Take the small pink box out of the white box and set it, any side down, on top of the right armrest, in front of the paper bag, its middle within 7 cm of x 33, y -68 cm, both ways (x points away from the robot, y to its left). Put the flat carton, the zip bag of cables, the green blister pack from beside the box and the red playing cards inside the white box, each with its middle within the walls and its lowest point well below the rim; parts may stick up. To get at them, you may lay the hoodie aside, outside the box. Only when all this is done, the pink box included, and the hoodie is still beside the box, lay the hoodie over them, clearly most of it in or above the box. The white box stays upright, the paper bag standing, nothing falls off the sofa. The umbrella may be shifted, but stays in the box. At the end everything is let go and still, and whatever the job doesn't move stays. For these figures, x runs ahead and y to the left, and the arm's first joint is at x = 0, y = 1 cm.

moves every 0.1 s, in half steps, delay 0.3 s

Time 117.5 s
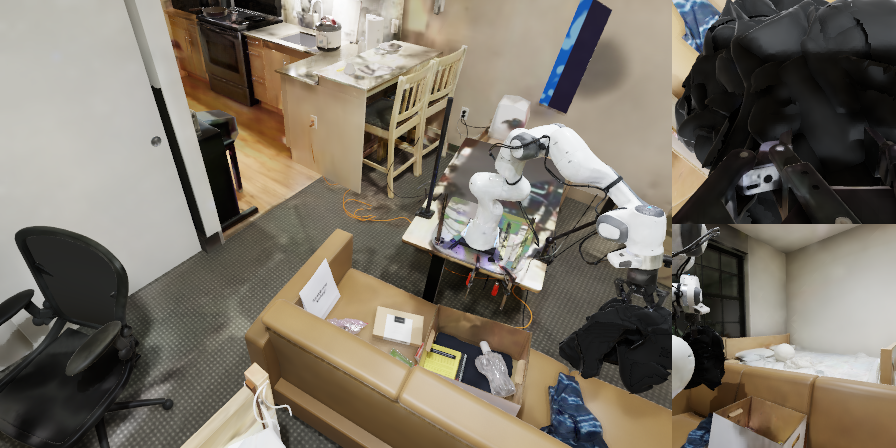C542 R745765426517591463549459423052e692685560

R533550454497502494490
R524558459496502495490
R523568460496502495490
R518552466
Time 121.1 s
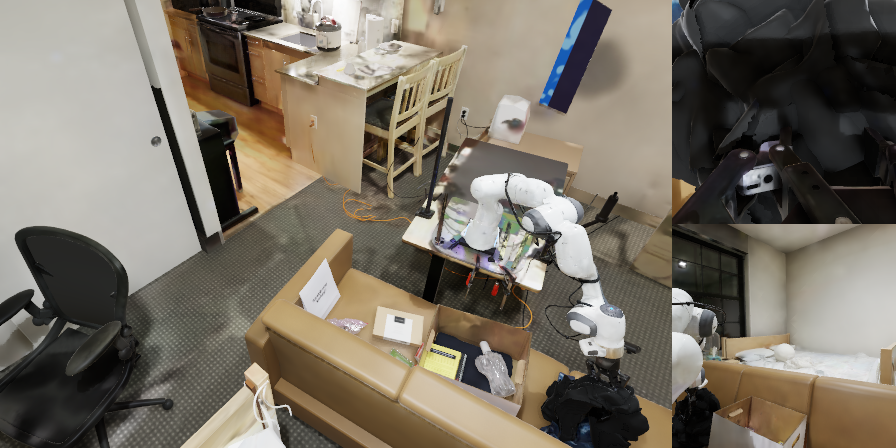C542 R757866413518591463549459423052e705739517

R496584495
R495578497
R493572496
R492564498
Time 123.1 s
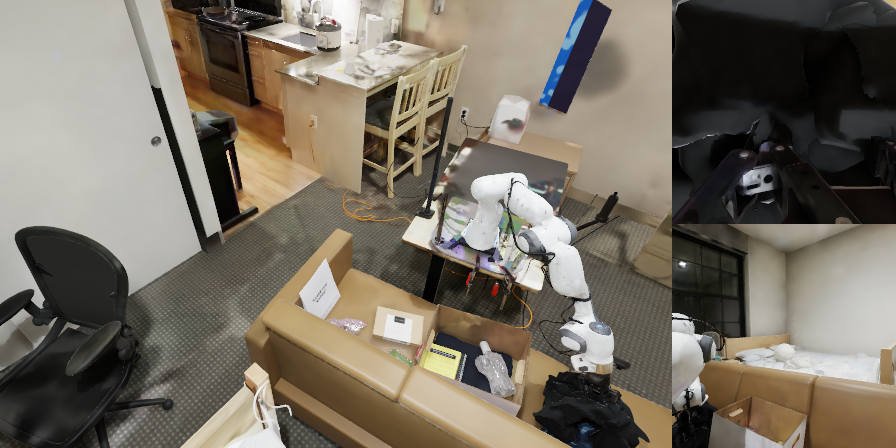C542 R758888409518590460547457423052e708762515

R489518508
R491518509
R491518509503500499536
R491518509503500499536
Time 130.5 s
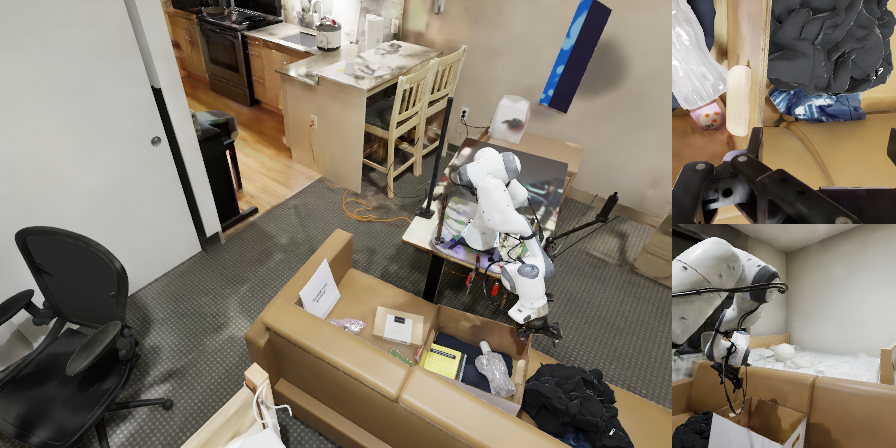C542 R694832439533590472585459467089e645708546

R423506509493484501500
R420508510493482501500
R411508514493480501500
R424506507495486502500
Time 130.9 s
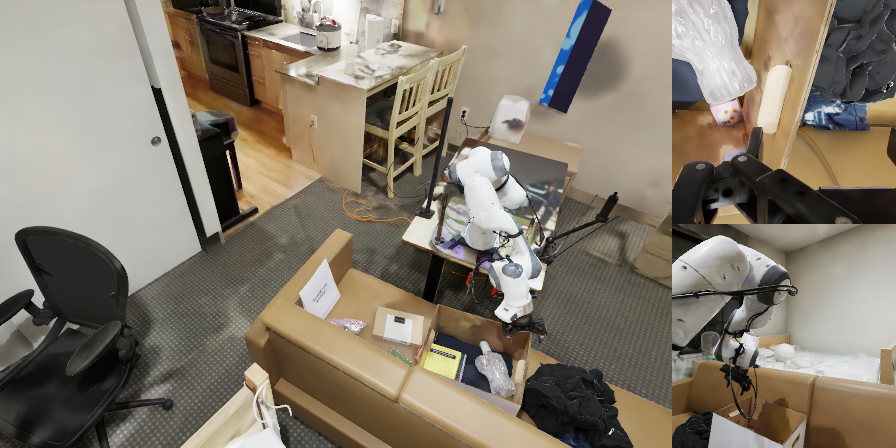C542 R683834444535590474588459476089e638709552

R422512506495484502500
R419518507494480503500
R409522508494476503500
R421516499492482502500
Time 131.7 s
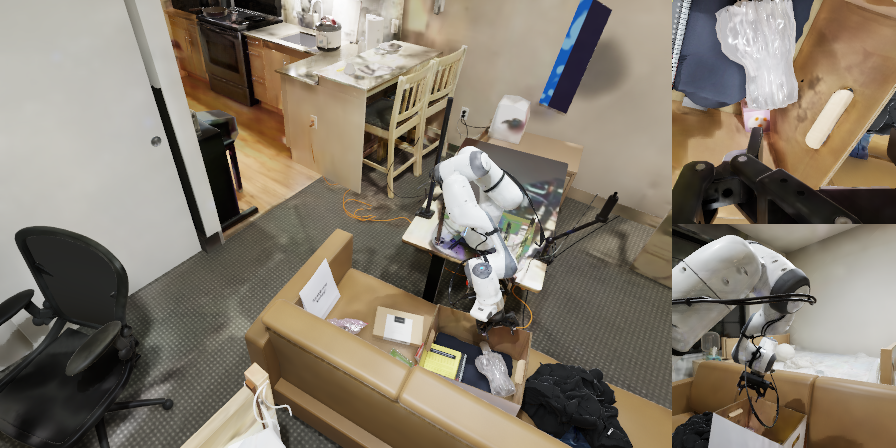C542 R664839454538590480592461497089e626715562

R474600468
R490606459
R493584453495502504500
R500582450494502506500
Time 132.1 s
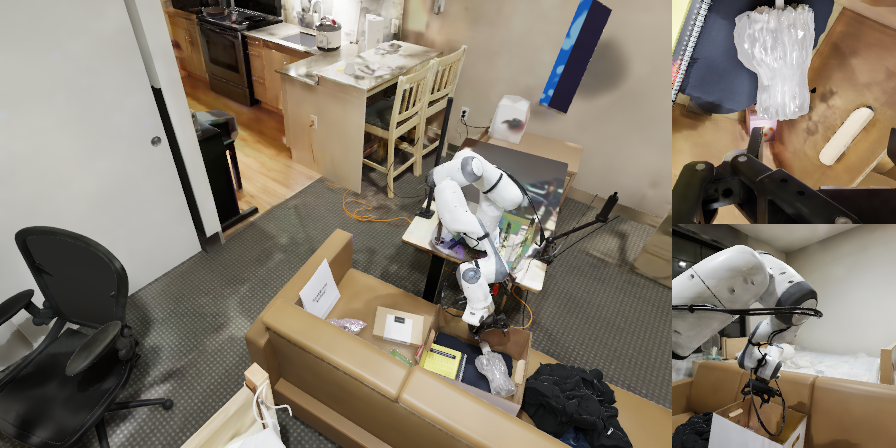C542 R660848456541590482591459504089e622722562

R500584450494504506500
R500592450494504508500
R498582453496506507500
R497578455496506507500
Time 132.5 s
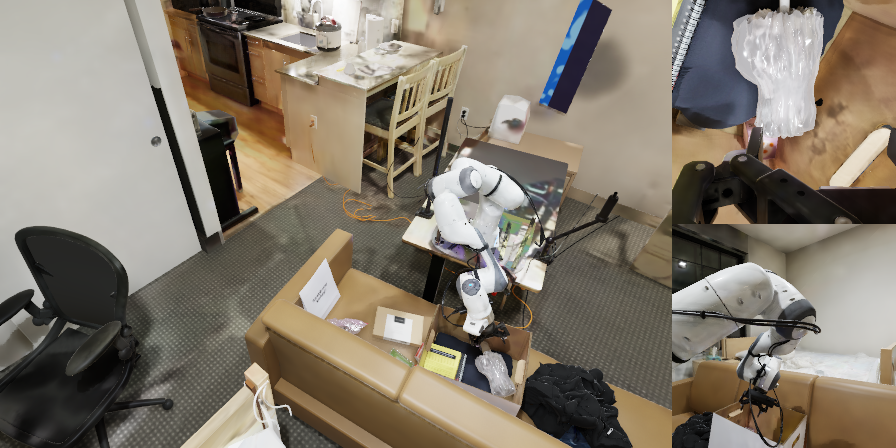C542 R663860454542589483591458506089e621730555

R493568458496506507500
R489562460496506507500
R487556461496508507500
R485552465496508507500
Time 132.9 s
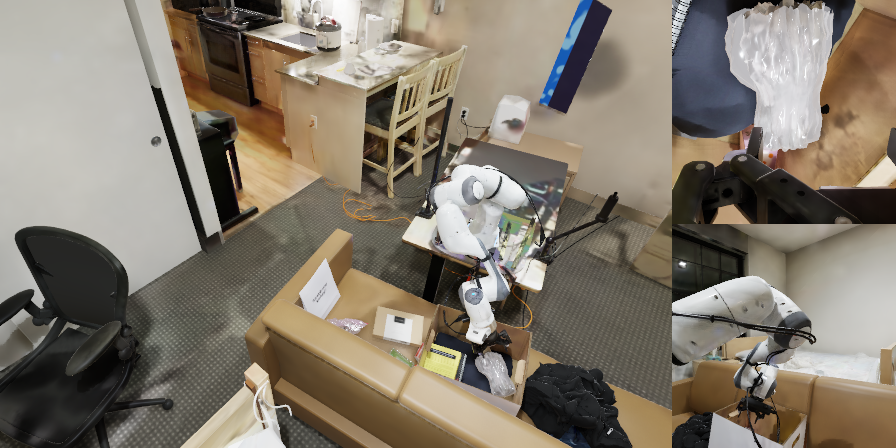C542 R667869452542589483591459507089e623736548

R484546466496508507500
R482542470498508508500
R484540471498508508500
R483538473498508508500
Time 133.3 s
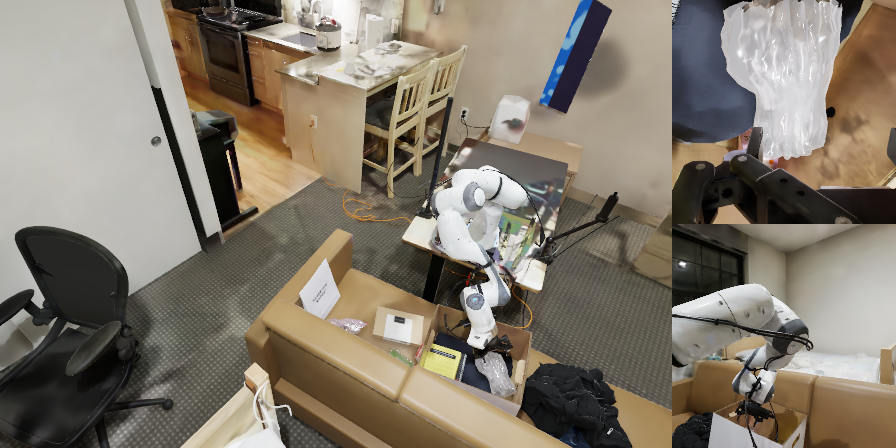C542 R669875450542589483591459507089e624741545

R483538473498508508500
R482534474499508506500
R479530475499508506500
R476526476499508506500
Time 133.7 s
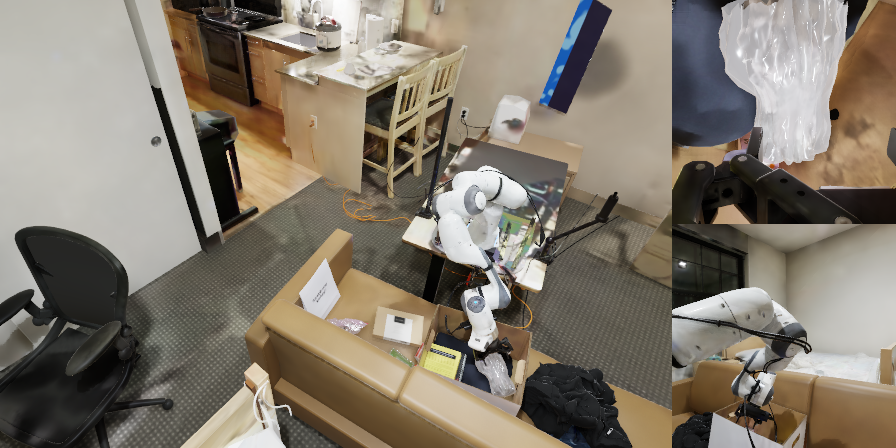C542 R670878449542589483591459507089e625743543

R476524476498508508500
R477522479498508508500
R477522479498506508500
R483518482499506506500
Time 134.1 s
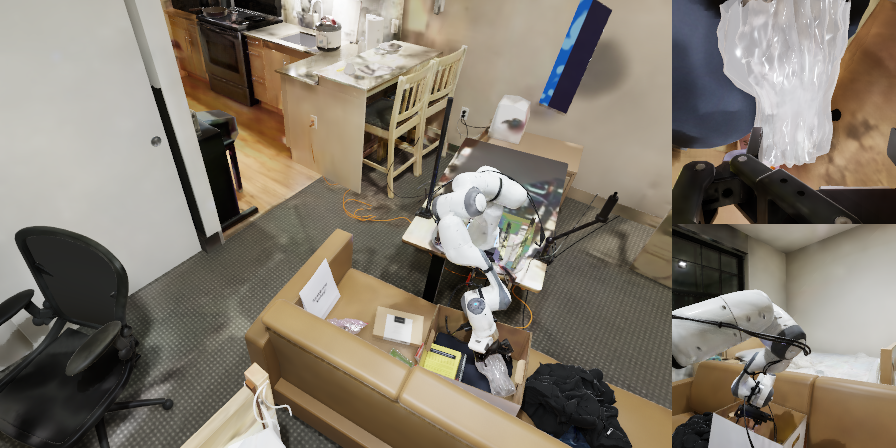C542 R671879449542589482591459507089e625744542

R489514487499506502500
R495508493
hold
hold
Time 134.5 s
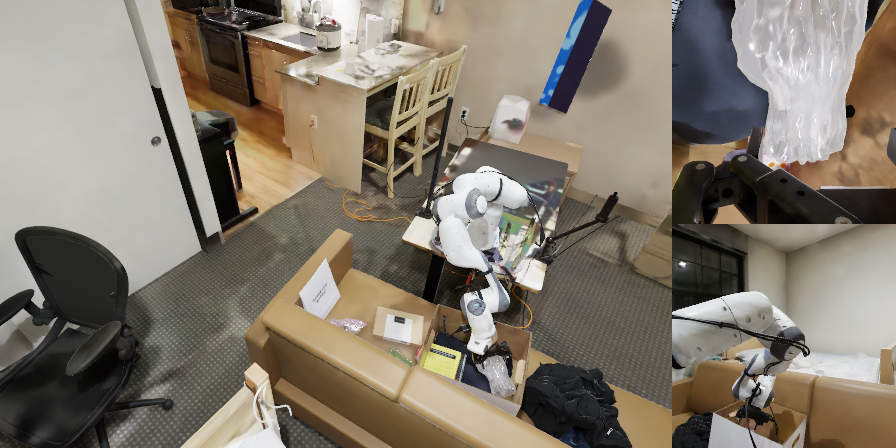C542 R668881447539590481592461506089e626745541

R501496503
R501496503
R501496503
R501496503
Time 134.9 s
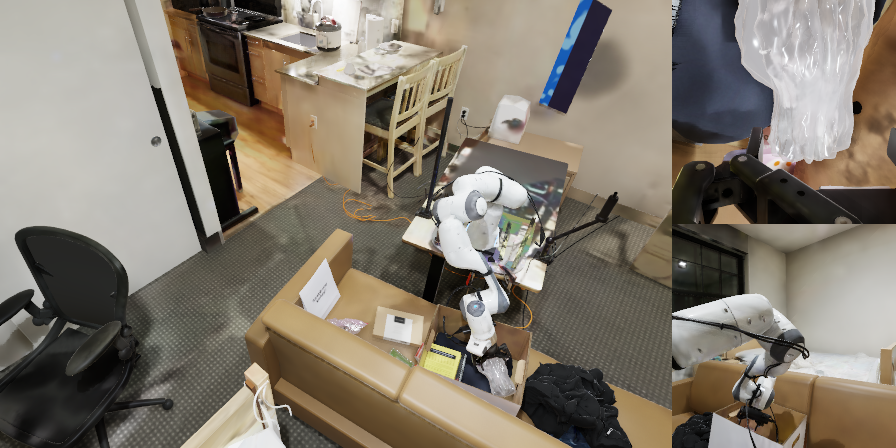C542 R668882446539590480592461504089e626747540

R501496503
R501496503
R501496503
R501496503
R501496503
R501496503
R501496503
R501496503
R501496503
R501496503
R501496503
R508514498500496500500
R518534492500494500500
R530560482500490500500
R536580474497486501500
R535592469497484501500
R524582472497488501500
R517576473499492502500
R510570478498494504500
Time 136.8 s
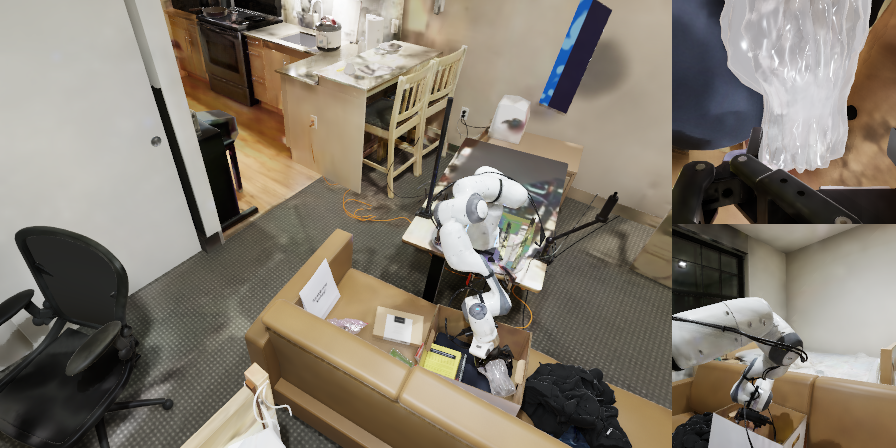C542 R672886445540590481592461507089e627750539

R507564479498494504500
R503552481498494504500
R502550483498496504500
R503548486
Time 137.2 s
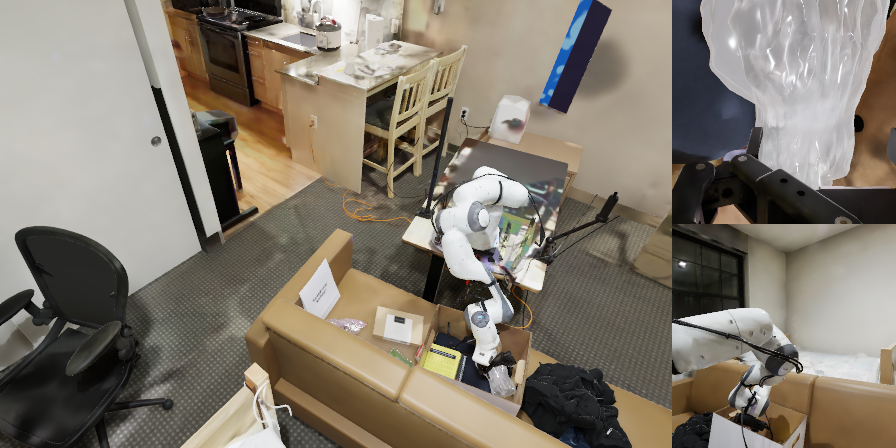C542 R676894443541589482591460509089e629758535

R502548488500496504500
R504548488498496504500
R506548489
R506548489
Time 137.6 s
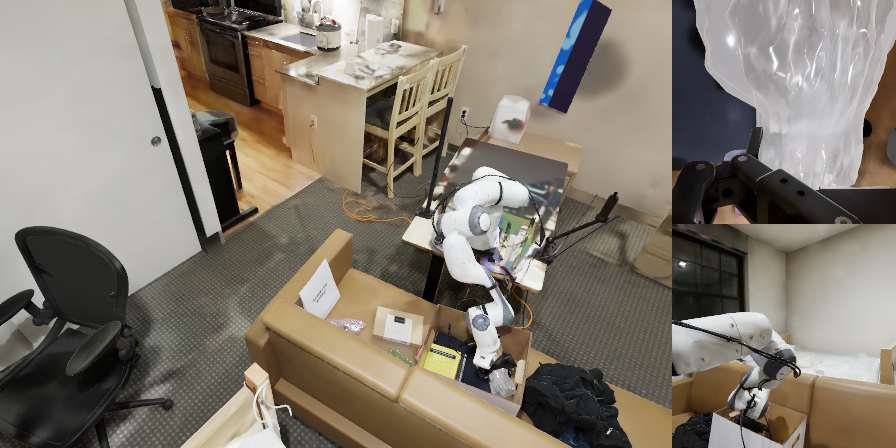C542 R677897442541589482591460510089e631761534

R503542490e525528479
R501538489e524524481
R500532491
R502528492
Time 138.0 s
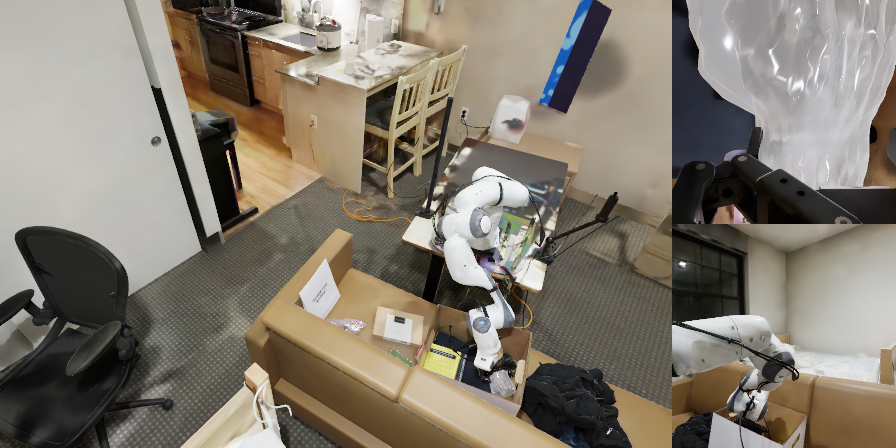C542 R678899441541589482591460510089e632763533

R502526492
R502526492
R502524492
R501518494
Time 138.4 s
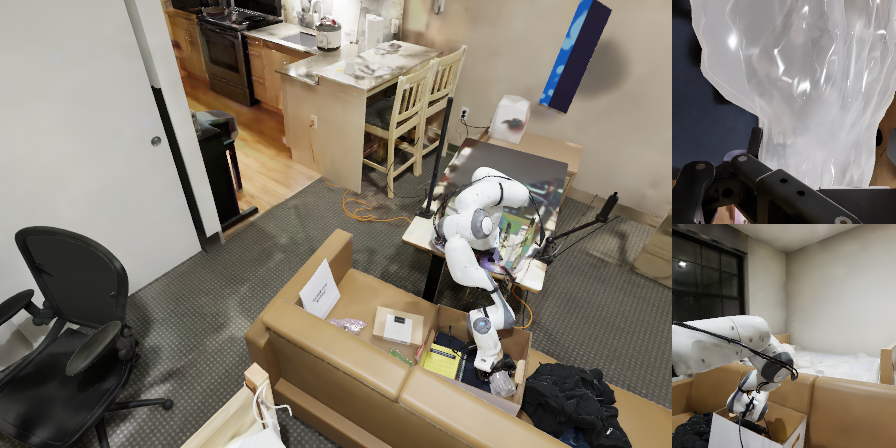C542 R678901441540590482591461511089e633764532

R499510497
R498504499
hold
R497496501
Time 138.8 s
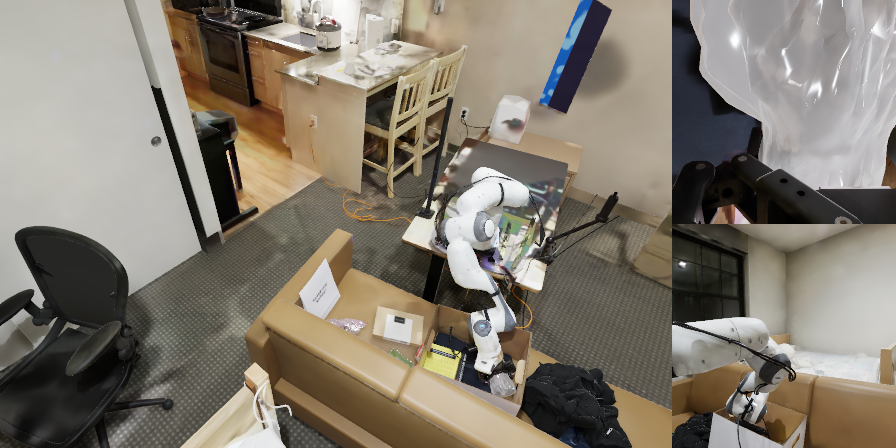C542 R679904440540590482592461512089e635765531

R499496502
R501496503
R501496503
R501496503
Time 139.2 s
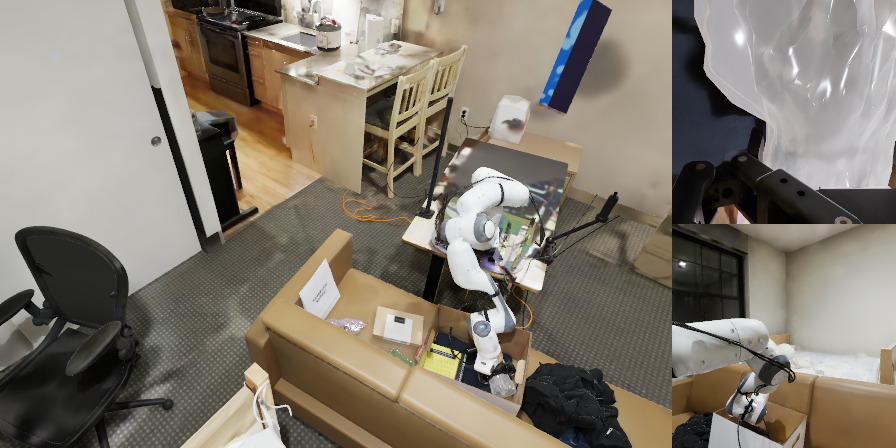C542 R678904439540590482592462512089e635766531

R501496503
R501496503
R501496503
R501496503
R501496503
R501496503
R501496503
R501496503
R501496503
R501496503
R503496504503500499460
R503496504502500501460
R501498503502498501460
R501498503502498501460
R503500504502498501460
R503500504502498501460
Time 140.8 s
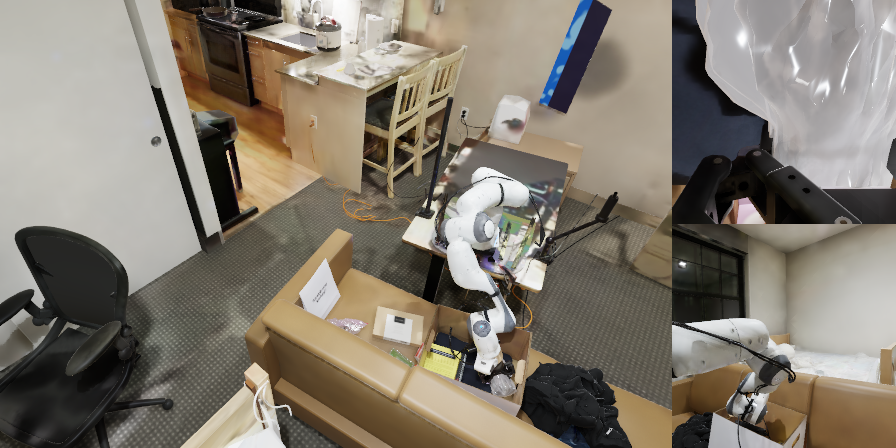C542 R678904439540590481592461512074e635766531

R503500504502500501460
hold
hold
hold
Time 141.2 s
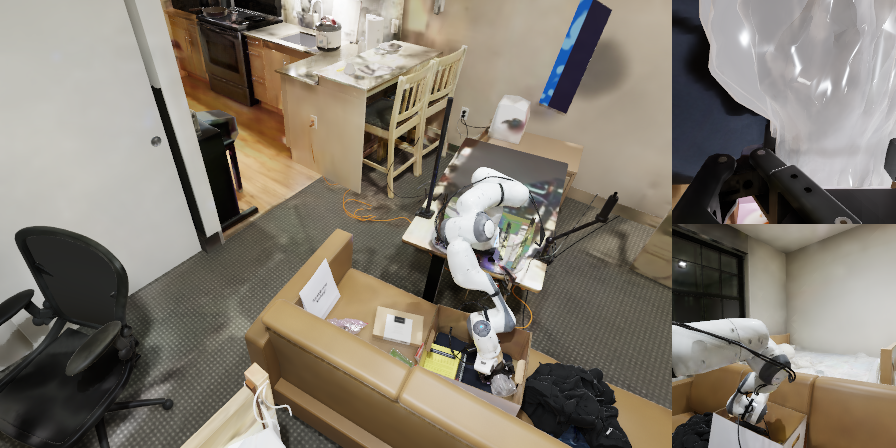C542 R678904440540590482592462512071e635766531

R503502504
R503502504
R503502504
R503502504
R501502503
R488482505505506503490
R473462508508514506490
R442440515513524514490
R418422522519534519490
R403436530519536519490
R397454536518534521490
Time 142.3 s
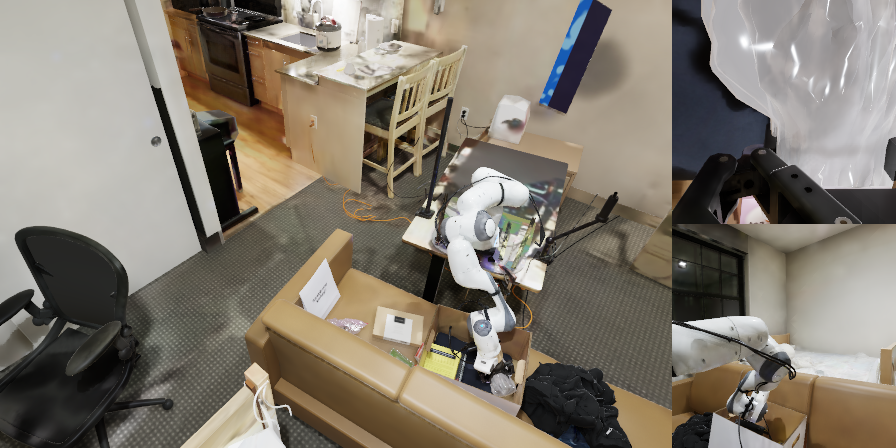C542 R676902440538591482592463509070e635762531

R399474537517530518490
R401490538516526517490
R402496534514526516490
R406500532514526516490
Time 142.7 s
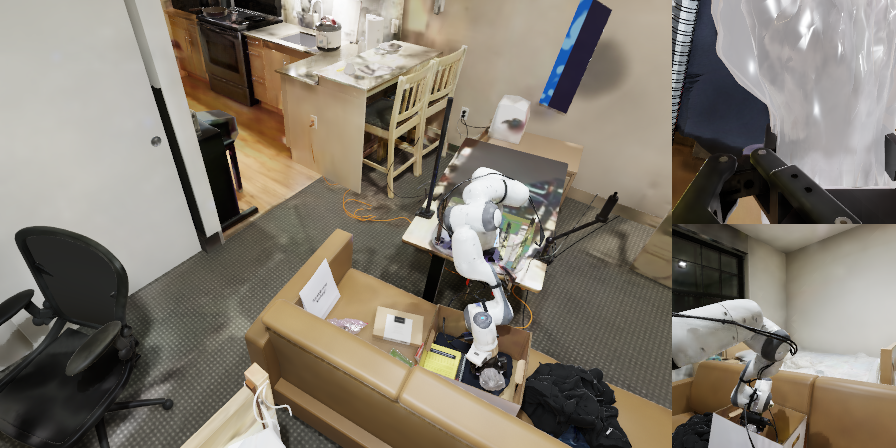C542 R663893443527595485595471490070e636749530

R405500529514524516490
R407498525515524515490
R412496521515522515490
R432498513511514513490e519488490
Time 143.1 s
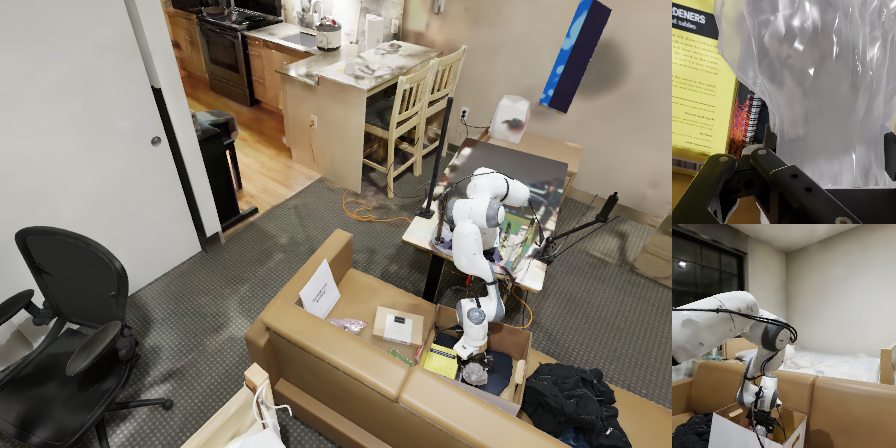C542 R648893448517598489595481474070e637744530

R431512515510510512490
R430524517509508514490
R435530515508506511490
R442532512506504510490
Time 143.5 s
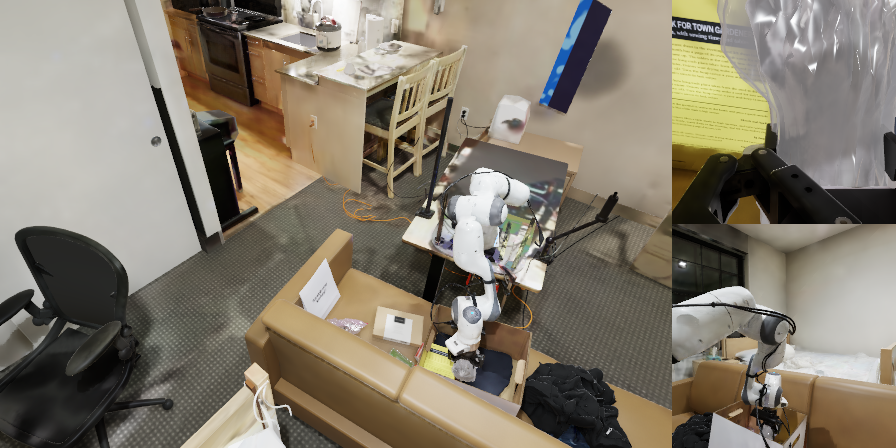C542 R638892452511599493591487461070e639740530

R450540512505500507490
R464542508504498505490
R481546501
R493548496502494501490
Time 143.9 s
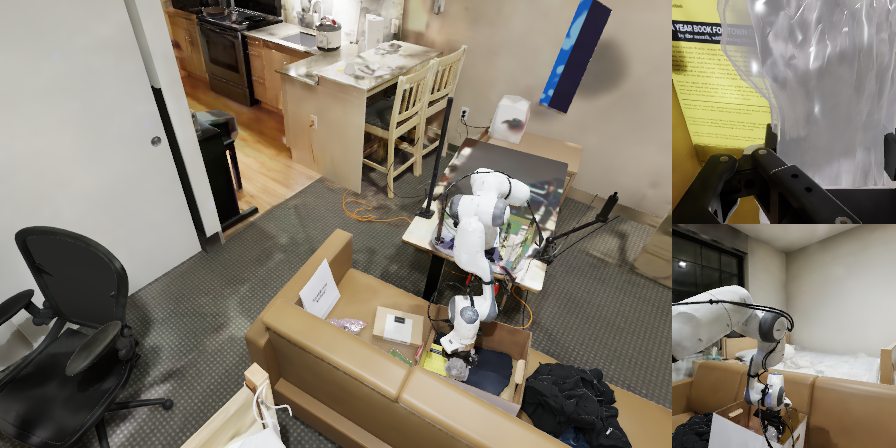C542 R632892454507600496589492455070e640740529

R496552495500494500490
R496554495500494500490
R496556495500494500490
R498554495500494500490
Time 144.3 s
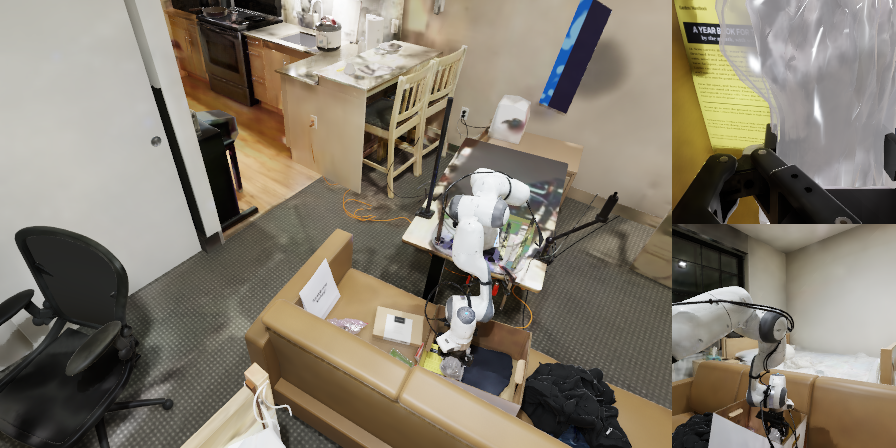C542 R628894456505600497589494454070e640741529

R498550495500494500490
R500546496500494500490
R500544496500494500490
R500542496500494500490
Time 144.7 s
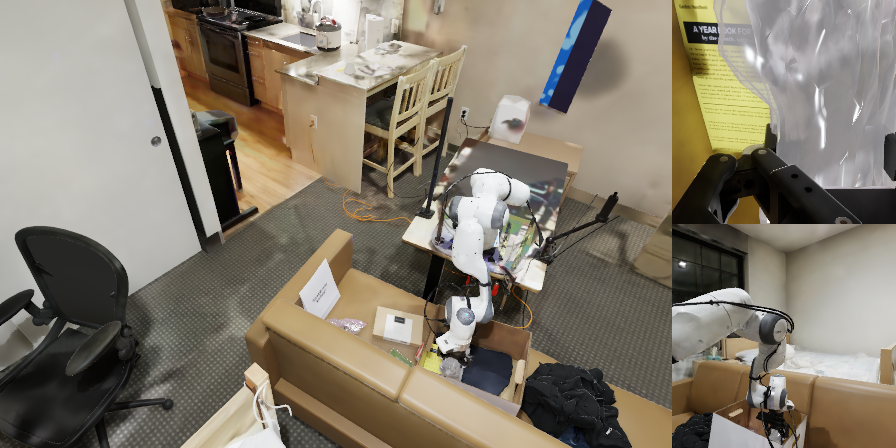C542 R628895456505600498589495454070e640742529

R500542496498494499490
R502538496498494499490
R502532496498494499490
R504522497
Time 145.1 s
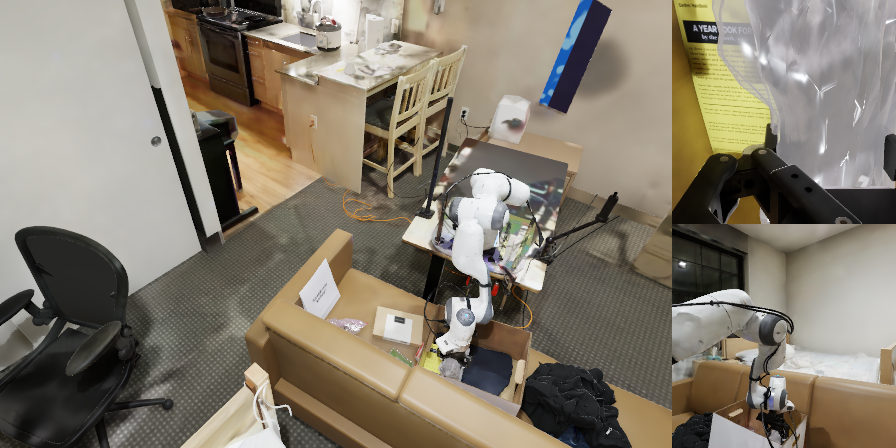C542 R628897456504600498589495454070e640743528

R502508496
R501498494
R499492493
R499490493
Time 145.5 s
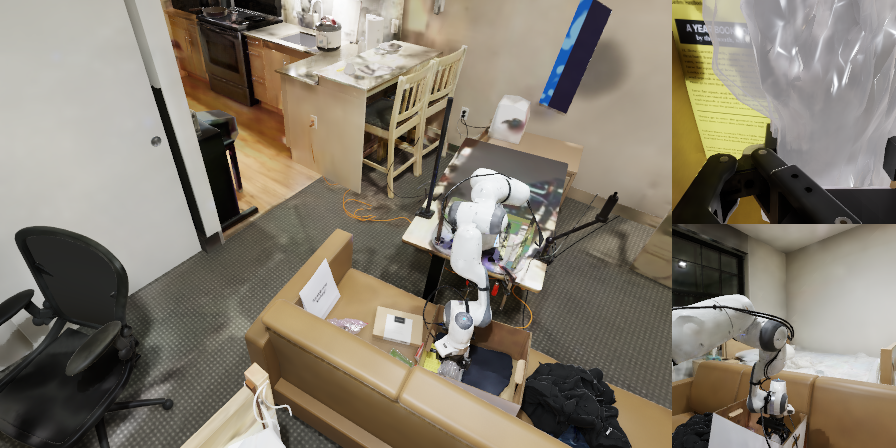C542 R628901456505600498590495456070e640747528

R499492493
R499492493
R499492493
R500492496
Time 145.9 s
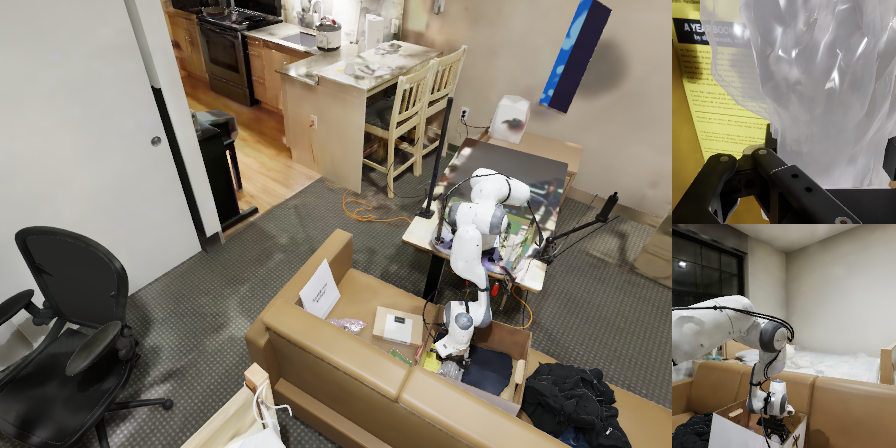C542 R628902456505600498590495457070e640748528

R499492497
R500494500
R502494501
R501494503
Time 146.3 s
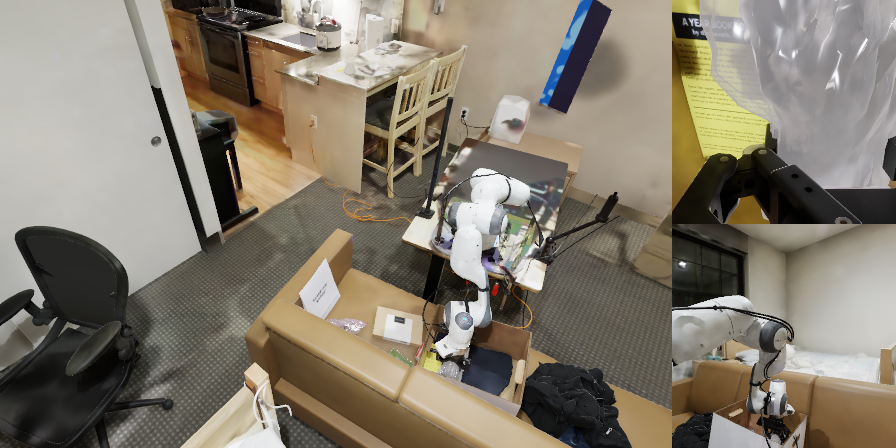C542 R628902455505600497590495457070e640748528

R501494503
R501494503
R501494503
R501494503
R501494503500500500519
R501496503501500498519
R501496503501502498519
R501498503501502498512
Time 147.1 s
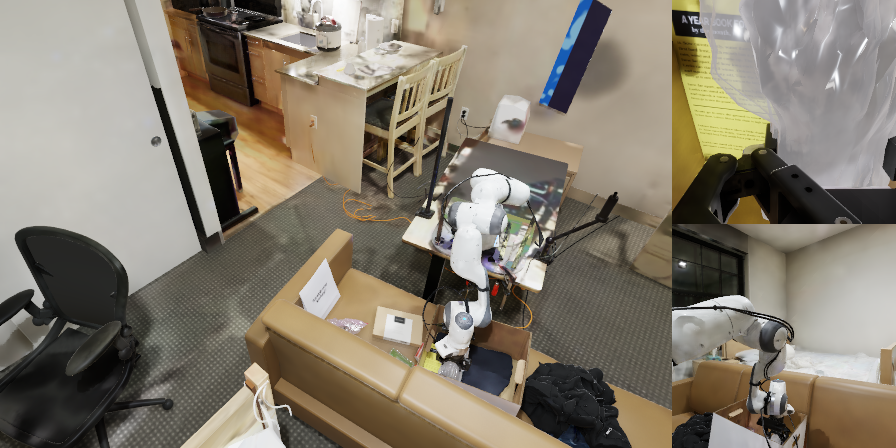C542 R628902455505600497590494457070e640748528

R502502505
R503506506
R504508505
R503506504
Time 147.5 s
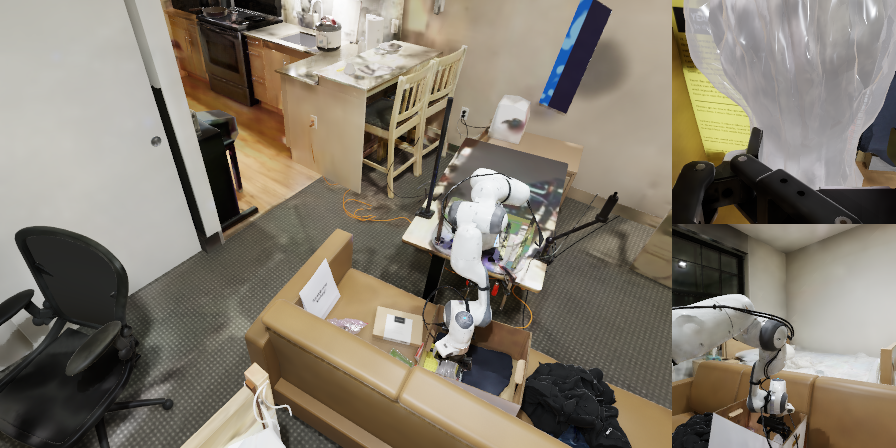C542 R628900455505600497590494457089e640747528

R504506502
R504506502
R504506502
R502506501
R503506499
R503506499
R503506499
R503506499
R501506498
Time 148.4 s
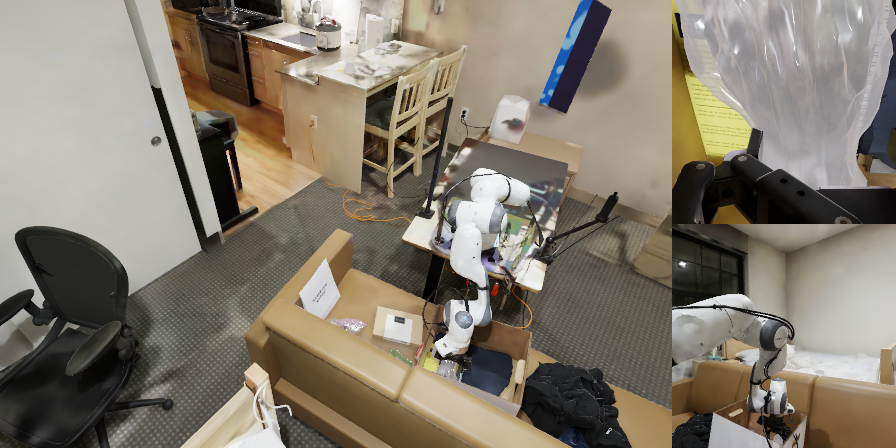C542 R628900455505600497590494457089e640747528

R501506498
R501506498
R501504498
R501504498
R501504498
R501504498
R500478496
R500454491
R510418481496498498500
R517386473494496499500
R534388466483490493486
R548404469472486489486
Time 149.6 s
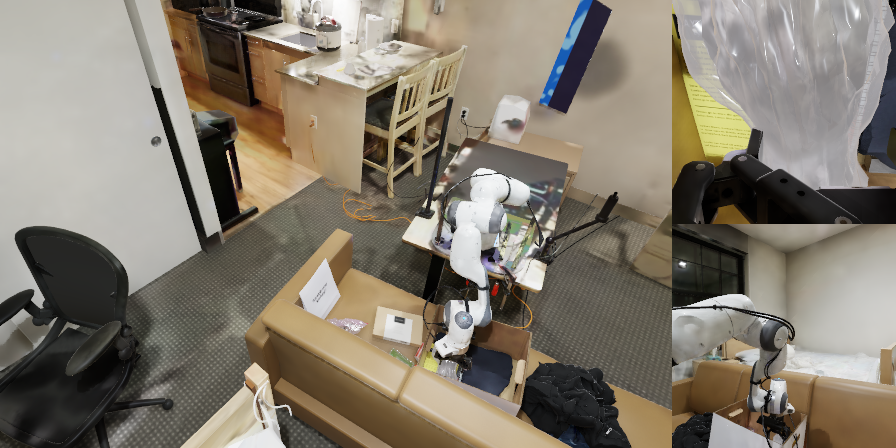C542 R628900455506600497590493456089e639746529

R562432469466482484489
R568458470459480483500
R547472480468482488500
R549480472465482488489
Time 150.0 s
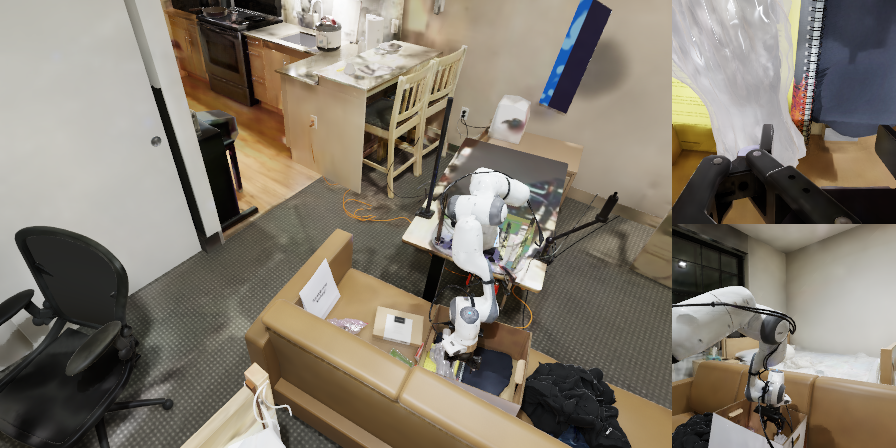C542 R636888447512599489590485459075e638740531

R555482461461482488489
R542484464466484491491
R546494461463482489500
R547502455458482489500
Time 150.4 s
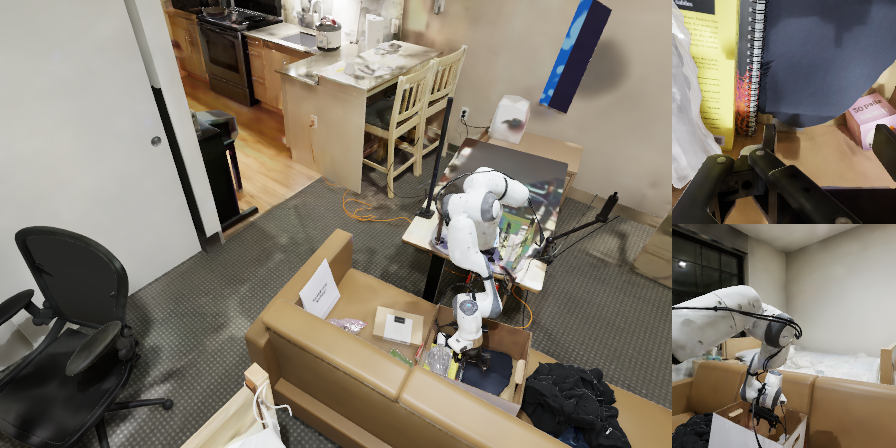C542 R647885443522595476590471468068e633741535

R548522448465484493500
R543544446476490498500
R533556443485494503500
R519546447487494507500
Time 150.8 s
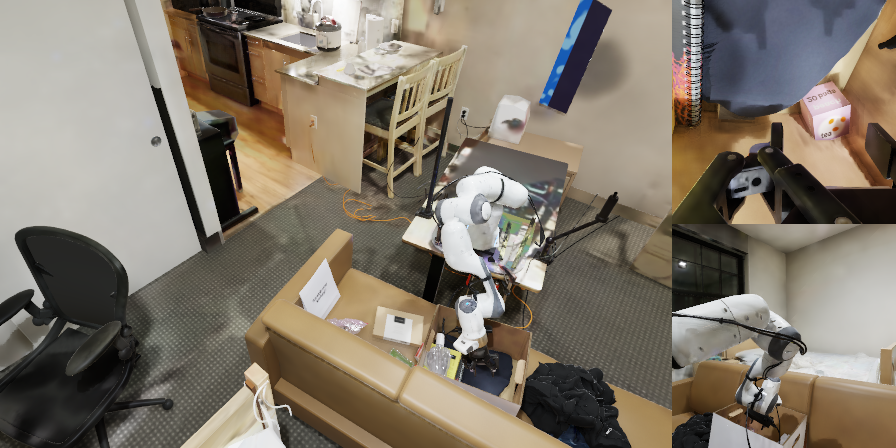C542 R657885438532588464589459479063e629749537

R512542448489494508500
R502536454490496510500
R498534458490496510500
R495532463493496510500
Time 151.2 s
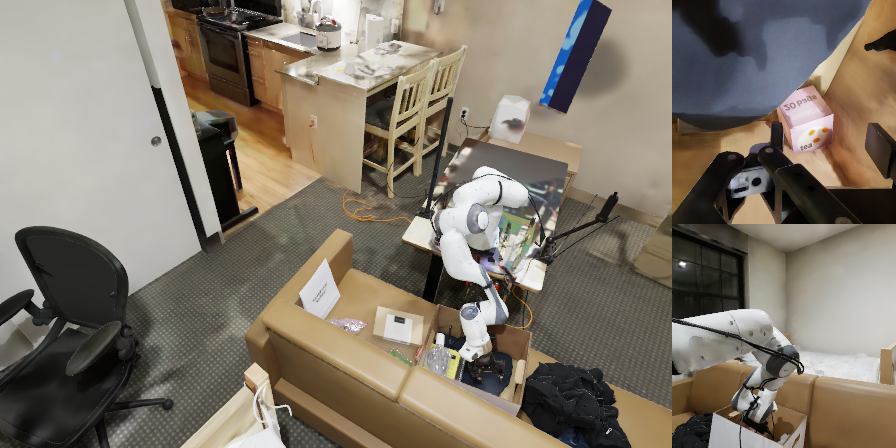C542 R665892433536585461587455483063e629759536

R492528468493496510500
R490524472493496510500
R490520476493494510500
R489518478493494510500
